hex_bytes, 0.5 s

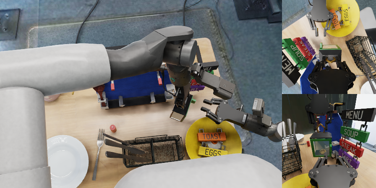R 225 771 255, -92 1 38, 38 -1 93, 22. L 141 705 252, 23 97 -10, -38 0 -92, 32. Camera 912, 0 93 36, 100 0 0

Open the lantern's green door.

805804833800800800B367FE8027FD8037FE800FFF
